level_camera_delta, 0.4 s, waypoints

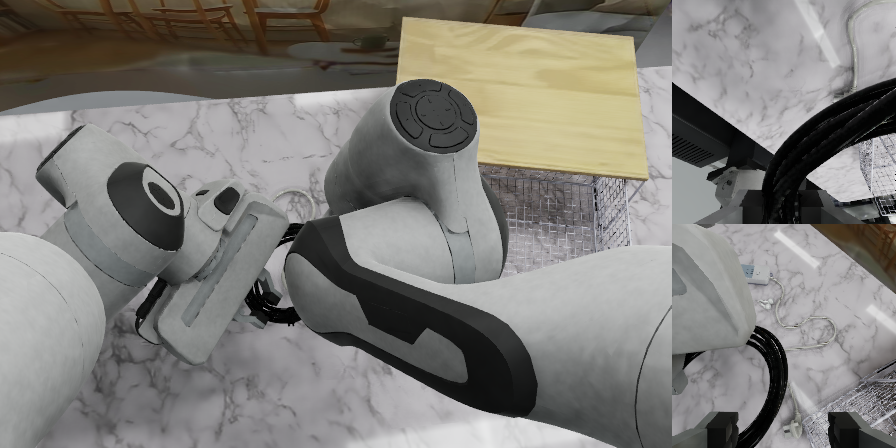R 2 676 345, -25 95 16, 56 1 83, 50. L -84 731 261, 63 71 -31, 46 -3 89, 17. Camera 960, 0 89 45, 100 0 0

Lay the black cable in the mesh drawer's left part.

R481508512501493498501 L485507510497504502483
